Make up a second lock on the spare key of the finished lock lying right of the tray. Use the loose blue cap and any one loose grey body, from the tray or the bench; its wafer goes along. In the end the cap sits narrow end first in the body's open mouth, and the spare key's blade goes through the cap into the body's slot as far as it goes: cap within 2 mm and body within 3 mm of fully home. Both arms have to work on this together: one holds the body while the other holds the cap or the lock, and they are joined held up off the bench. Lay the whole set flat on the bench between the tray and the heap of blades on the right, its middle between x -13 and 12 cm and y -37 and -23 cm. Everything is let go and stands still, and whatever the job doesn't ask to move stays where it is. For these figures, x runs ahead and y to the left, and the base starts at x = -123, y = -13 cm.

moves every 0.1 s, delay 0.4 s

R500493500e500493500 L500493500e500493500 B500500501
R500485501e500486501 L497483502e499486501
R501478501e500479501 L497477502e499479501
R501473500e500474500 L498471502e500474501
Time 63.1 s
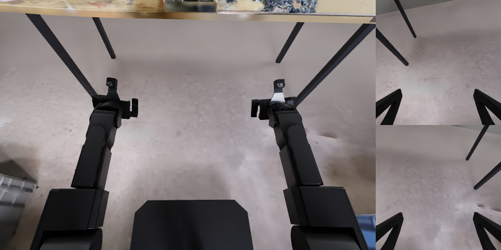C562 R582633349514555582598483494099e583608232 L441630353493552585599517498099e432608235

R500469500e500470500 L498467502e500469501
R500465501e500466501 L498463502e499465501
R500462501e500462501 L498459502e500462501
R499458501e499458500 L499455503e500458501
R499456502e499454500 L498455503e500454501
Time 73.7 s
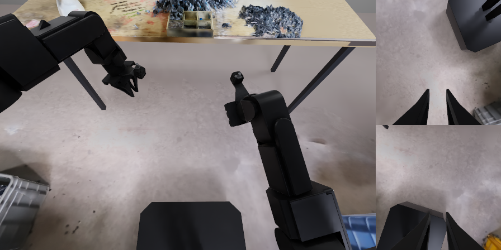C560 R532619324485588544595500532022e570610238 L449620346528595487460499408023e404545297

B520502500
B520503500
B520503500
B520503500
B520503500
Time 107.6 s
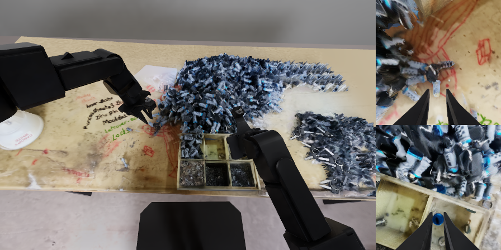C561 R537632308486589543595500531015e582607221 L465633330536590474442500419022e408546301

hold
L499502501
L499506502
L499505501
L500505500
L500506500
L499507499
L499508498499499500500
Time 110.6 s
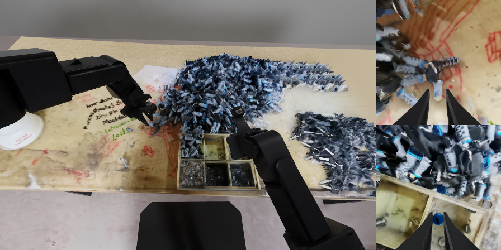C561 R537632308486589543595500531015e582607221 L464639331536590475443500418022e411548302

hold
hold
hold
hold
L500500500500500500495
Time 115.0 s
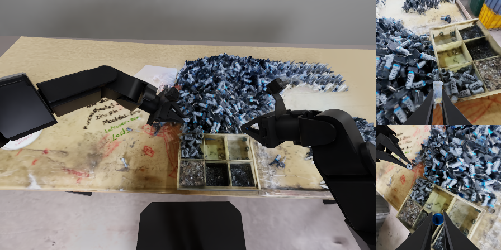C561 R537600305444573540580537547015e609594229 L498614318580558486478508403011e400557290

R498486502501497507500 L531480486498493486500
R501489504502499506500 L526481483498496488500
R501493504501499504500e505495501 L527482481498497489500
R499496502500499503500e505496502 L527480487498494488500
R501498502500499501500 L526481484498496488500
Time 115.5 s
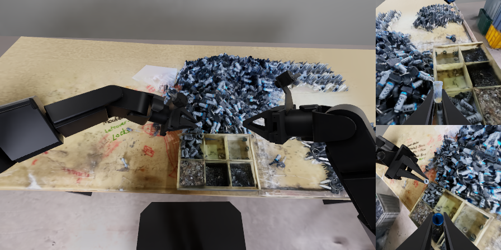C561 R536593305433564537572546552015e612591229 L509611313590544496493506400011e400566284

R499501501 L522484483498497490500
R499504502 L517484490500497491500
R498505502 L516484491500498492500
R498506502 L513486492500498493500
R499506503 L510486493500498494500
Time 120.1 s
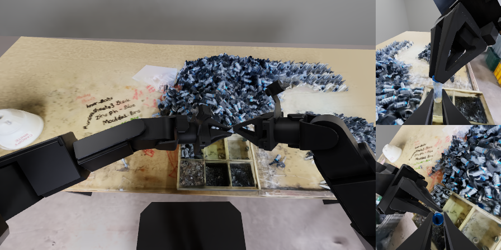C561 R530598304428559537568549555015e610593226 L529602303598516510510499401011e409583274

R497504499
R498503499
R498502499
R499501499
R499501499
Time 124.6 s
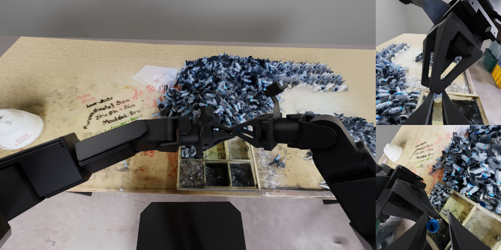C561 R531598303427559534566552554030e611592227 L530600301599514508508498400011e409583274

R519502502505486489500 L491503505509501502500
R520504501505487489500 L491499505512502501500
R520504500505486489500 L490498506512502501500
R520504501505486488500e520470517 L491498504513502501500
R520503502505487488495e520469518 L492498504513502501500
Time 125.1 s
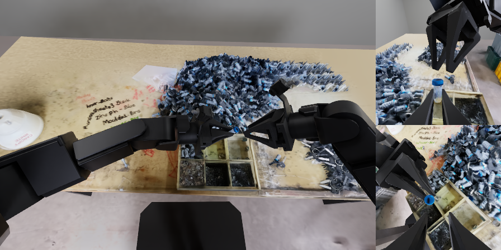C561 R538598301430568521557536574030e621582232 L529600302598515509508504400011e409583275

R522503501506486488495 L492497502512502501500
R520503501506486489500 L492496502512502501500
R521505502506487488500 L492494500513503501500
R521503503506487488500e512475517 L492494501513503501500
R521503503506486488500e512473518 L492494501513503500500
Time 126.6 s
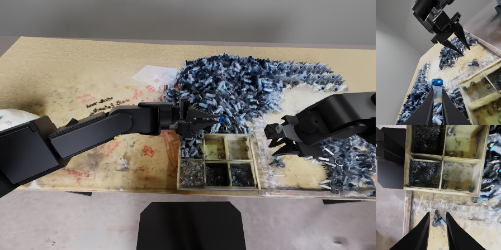C561 R559612292471595494489503599021e634559252 L519593308599509504497570428011e401573278

R517503501506485489500 L493495500513503500500
R516504500506486489500 L493497501513502501500
R511508502505491494500 L492497500512503501500
R505509503503496498500e501496502 L493497500511503501500
R501506502e501495503 L495499500507501501500
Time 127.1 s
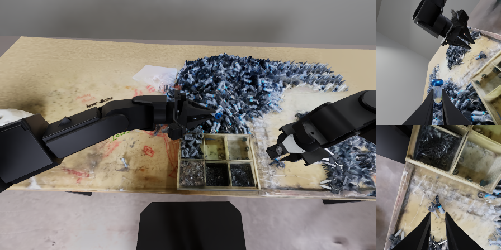C561 R566617290491599496463501593020e633556257 L516590310600507503496585447011e399571277

R503505502 L496500499504501501500
R504503509503500499500 L497501498504502501500
R502503507 L496501499504501501500
R500503507 L496501500504500501500
R501504505 L496502500504501502500
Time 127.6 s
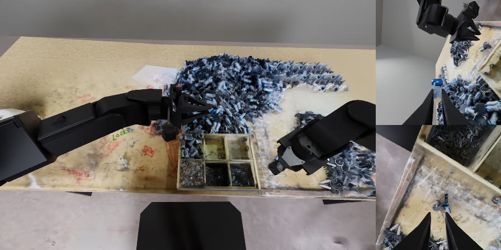C561 R570624288500600497451502587020e633556258 L514587312600506501494593464011e397569278

R501503504 L497502499503501501500
R500503504e501497501 L497501500503500501500
R500501505e501495502 L497503500
R502498504 L497503499
R502493509503501500500 L497503499
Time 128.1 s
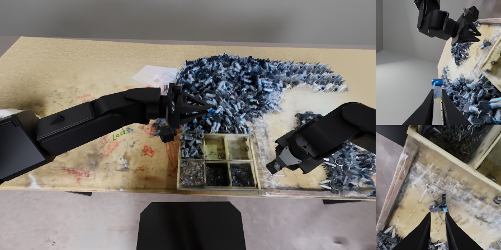C561 R571627290500600498452501587020e632557258 L513587312600506500494595470011e397569278

R502493509504501500500 L498502499
R503493509503500500500 L498503499
R503493507 L499502498
R502494507
R501496504
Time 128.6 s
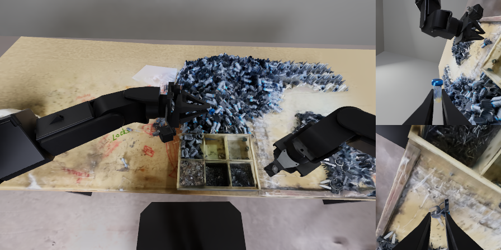C561 R570630288500600497452502588020e632558258 L513586312600506500494596472011e397568278

R502497503
R502497502
R502498501
R502499500
hold
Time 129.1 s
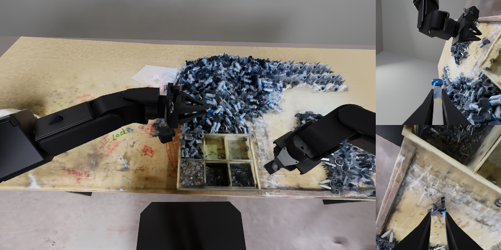C561 R570629290499600499452501588020e632558258 L512587312600507500493596472011e396568277

hold
hold
hold
R500503501
R500507502
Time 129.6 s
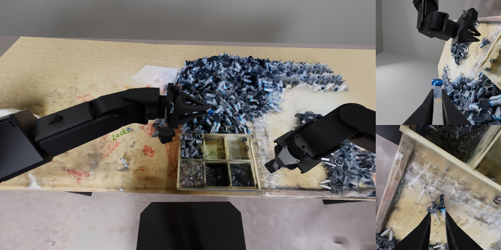C561 R571629291499600499452500588020e632557258 L512587311600507500493596472011e396568277

R499507501
R498508501499500500500
R498510501
R496511501
R494512500499499501500e496503506
R495513498e496503507
R497511498
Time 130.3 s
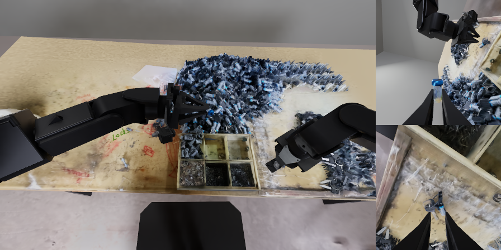C561 R572629292500600502451499587020e632557258 L512587311600507500493596472011e396568277

R497506503
R496505501
R494504500
R495504500
R494504500
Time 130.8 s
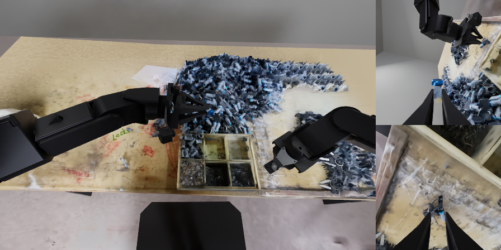C561 R572633292500600501450499587020e631558259 L512587311600507500493596472011e396568277

R495504500
R496502500
hold
hold
hold
hold
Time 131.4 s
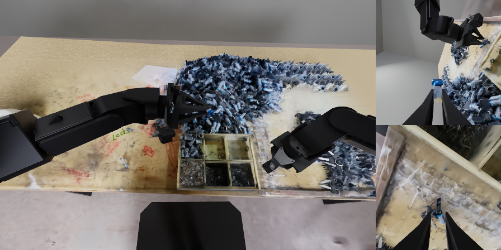C561 R571634293500600501450499587020e631559260 L512587311600507500493596472011e396568277

R499502500
R499504500
R499505500
R499505498
R500506497
R500506497
R500504497e500498503
R500504496e500497503
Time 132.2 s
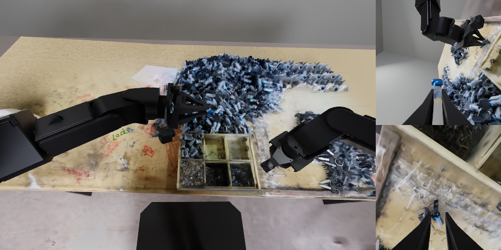C561 R571635293500600501450499587020e630559260 L512587311600507500493596472011e396568277

R503502497499499499492
R504502497499499499492
R504502497499500499489
R504501497499500499492
R504502497499500499494
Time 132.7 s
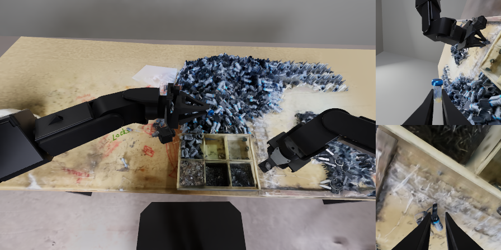C561 R570636293499600501450499587018e630559261 L512587311600507500493596472011e396568277

R504502497499500499495
R503502497499500499495
R503501498500500499495
R502501499
R502501499
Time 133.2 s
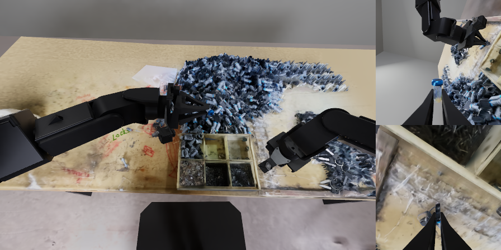C561 R570636293499600501449499586006e630559262 L512587311600507500493596472011e396568277

R502501499
R502500499
R502500499
R502501499
R502501499
R502500499
R502500499
R502501499
R502500499
R502501499
R502501499
R502496499
R502492499
R501484498
R500476499
R498466503
R495461502
R490462501501495507495
R486465500500491512495
R482467501500490514495
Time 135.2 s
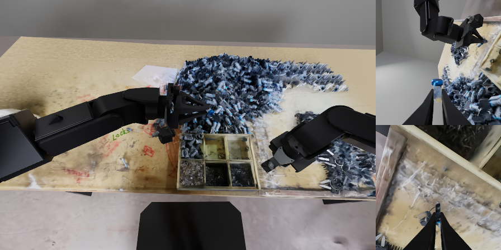C561 R571632292501600499451502587006e631557262 L512587311600507500493596472011e396568277

R480466504502490515495
R479468504502489515495e504488501
R479468502502489516495e504488502
R482468501502488514495
R481469499501489515495
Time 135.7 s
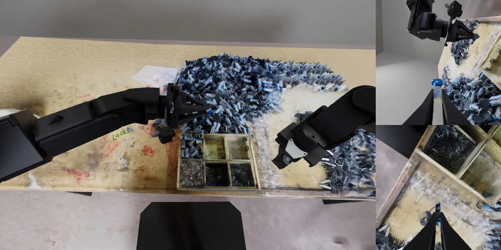C561 R565618291485599493442497582006e633551262 L512587311600507500493596472011e396568277

R478470500502489516495
R474471497501488516495e500491506
R471472493500487517495e500484511
R479471495501487514495
R482471496500489514495
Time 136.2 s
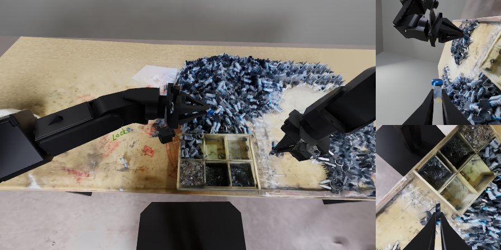C561 R557605292462591487432481571006e634548262 L512587311600507500493596472011e396568277

R482473495500488514495
R481472496501488514495e500484510
R480472495501488514495e498486511
R482473495501488514495
R480474495500488515495
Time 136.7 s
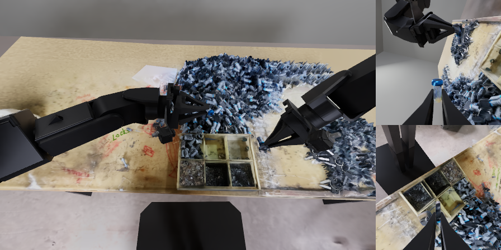C561 R545593290440576473428463558006e633545266 L512587311600507500493596472011e396568277

R479474496500488514495
R477473497500488515495
R478476500500489515495
R480480502499490515495
R481487505500493510495
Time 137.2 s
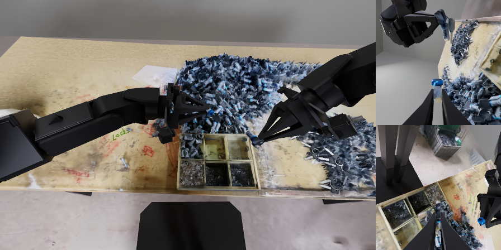C561 R537581288429557459430446546006e632542270 L512587311600507500493596472011e396568277

R484494507501497503495
R487494505
R490495505
R492496504
R492497504
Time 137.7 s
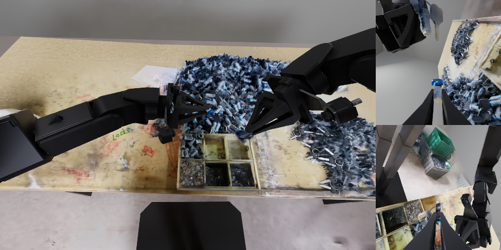C561 R527573288426540446437432537006e627545276 L512587311600507500493596472011e396568277

R491498504
R491498504
R493498504
R495496502
R497496501
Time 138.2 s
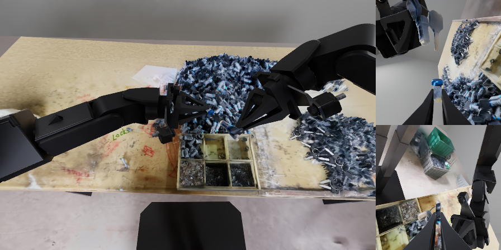C561 R524573291426539446437432537006e624546280 L512587311600507500493596472011e396568277

R497495500
R497495500
R497495500
R497495500
R498495500
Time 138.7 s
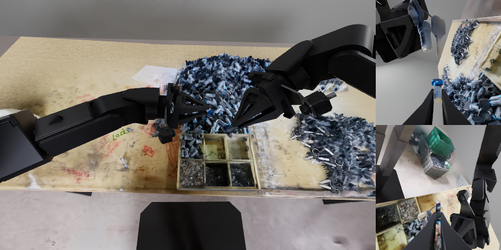C561 R522574292426540446437432537006e623547281 L512587311600507500493596472011e396568277

R499497499
R499497499
R499498499
R500498500
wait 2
R498500503
R497501506
R497501505
R498503506
R499504508
R498504508
R497504507
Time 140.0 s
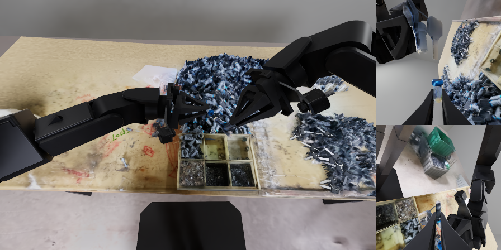C561 R521573293426540445437431535006e622547283 L512587311600507500493596472011e396568277

R497504507
R498504507
R499503505
R501503502
R501503501
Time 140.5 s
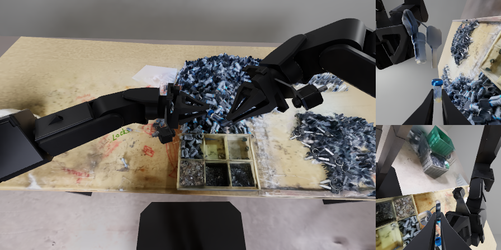C561 R520574295426540446437431535006e620548284 L512587311600507500493596472011e396568277

R501503501
R501503501
R501502501
hold
hold
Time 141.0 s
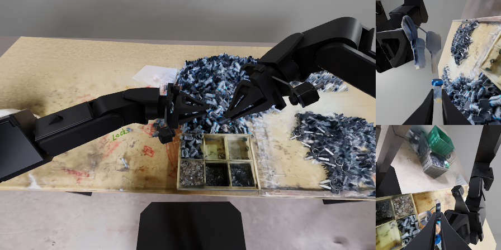C561 R519574296426540446437431535006e619548285 L512587311600507500493596472011e396568277

hold
R500501502
R499502503
R499502504
R498501503
R498500502
hold
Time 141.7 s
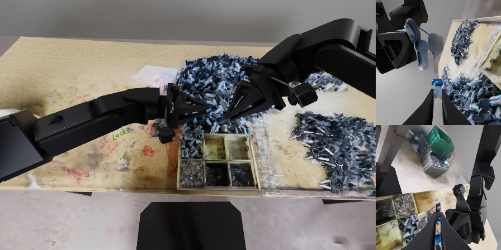C561 R519575297426540446437431535006e619548285 L512587311600507500493596472011e396568277

hold
hold
R498499500
R497500501
R497500503
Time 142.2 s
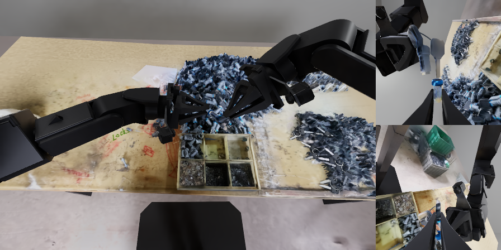C561 R519576298426540446437431536006e619548286 L512587311600507500493596472011e396568277

R498500503
R499500504
R499501504
R498501504
R498501503
R499500502
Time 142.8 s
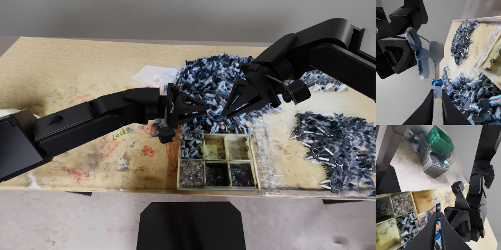C561 R518576299426540446437431535006e618548287 L512587311600507500493596472011e396568277

hold
hold
hold
R498500502
R497500503
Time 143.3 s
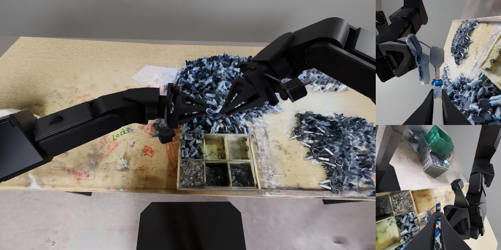C561 R518576300426540446437431535006e617548288 L512587311600507500493596472011e396568277

R497500504
R497500504
R498500503
hold
hold
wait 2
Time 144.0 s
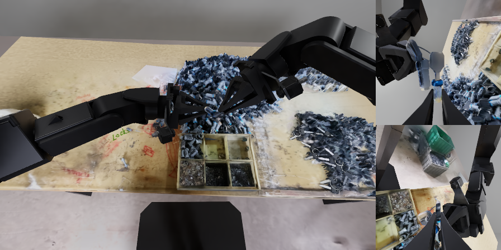C561 R517576302426540446437431536006e616548289 L512587311600507500493596472011e396568277

L500500500501501500514
L500500500501501500507
hold
hold
hold
hold
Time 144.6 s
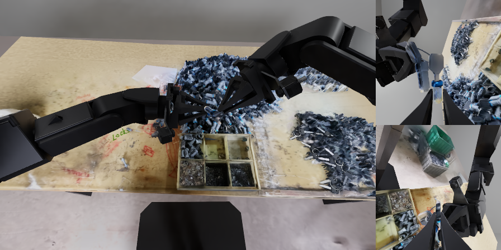C561 R516576302426540445437431535006e616548289 L512587311600507499493596473017e396568277

hold
L500500503
L500500505
L500502508
L500502508
L501501506
L502500503
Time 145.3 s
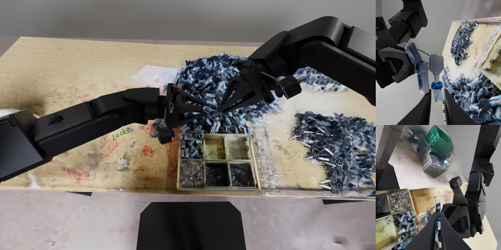C561 R516576302426540445437431535006e615548289 L512587311600507499493596473018e396568278

L502499502
L502499502
L502499502
L502499502
L502499501
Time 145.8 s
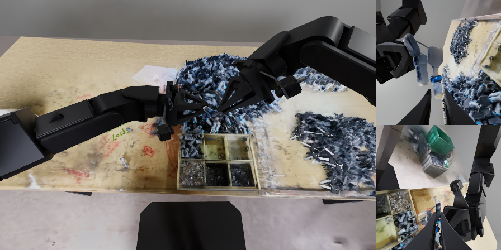C561 R516576302426540445437431535006e615548289 L512588313600508499492596473018e396568278

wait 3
L500500500500499500495
L500500500500499500495
L500500499499500500493
L500500499499500500494
L500499499500500500495
L500499499500500500495
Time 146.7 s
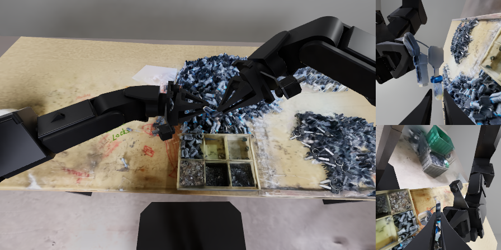C561 R516576302426540445437431535006e615548289 L512588313600508499492596473014e397568278

L500500499500500500495
L500500499500500500505
hold
hold
hold
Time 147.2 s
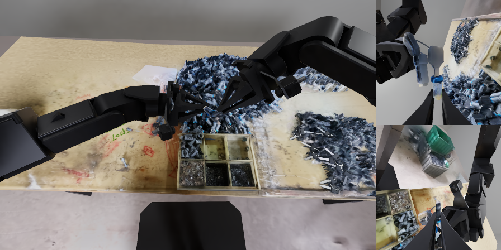C561 R516576302426540445437431535006e615548289 L512588313600508499492596473010e397568278

R499500501
R498500503
R497501505
R497502506
R496502506
R496502507
R496502507
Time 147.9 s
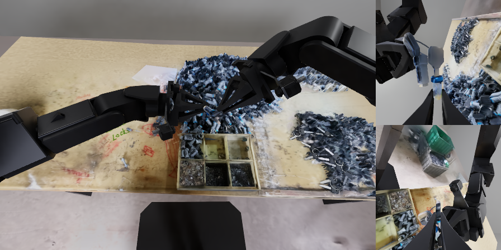C561 R516576302426540445437431535006e615548289 L512588314600508500492596473010e397568278

R496502507
R496502506
R497501504
R498501503
R498501503
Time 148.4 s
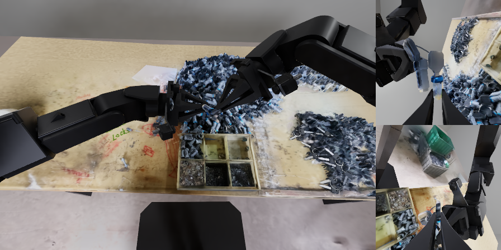C561 R516577304427539445437431535006e614548290 L512588314600508500492596473010e397568278

R498501503
R498501503
R498500502
R498500502
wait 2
L501498499
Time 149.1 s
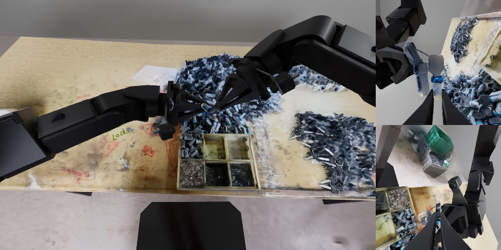C561 R515577305426539445437431535006e613548291 L512588314600508500492596473010e397568278

L501498499
L501499499
L500499500
L500499502
L500500501500501499514
L500500501500500500508
hold
R501501498 L501498500
R501501498 L501498500
R501501498 L501498500
L495498503
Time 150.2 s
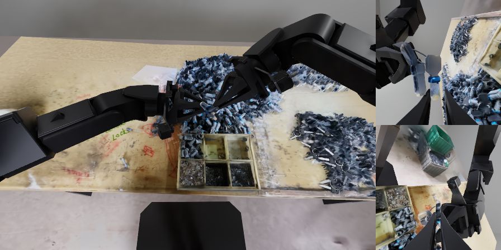C561 R515577306426540446437431535006e613548291 L511589315600508500492596473019e397568278

L488499506
R507505498502500498495 L480501509
R513510498504501495495 L473502511
R526519495506502488495 L466504513
R535522491507501486495 L464505513500497502500
R524511487505498491495 L472507512499497502500
R521508487506498491495 L468509513499496502500
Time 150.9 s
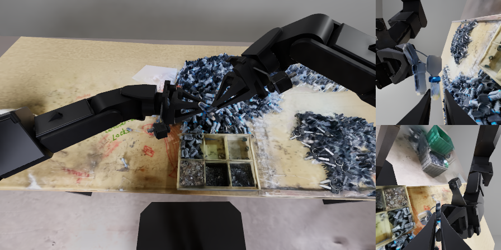C561 R514578305427541446436430533006e613548291 L509588314600507497493596473018e395567278

R525513487509498488495 L463509511499496502500
R522509486505498491495 L465512512498494504500
R523510487505499491495 L465514511498495504500
R525514488508498489495 L464510508498497502500
R522509486505498492495 L467511511498495503500
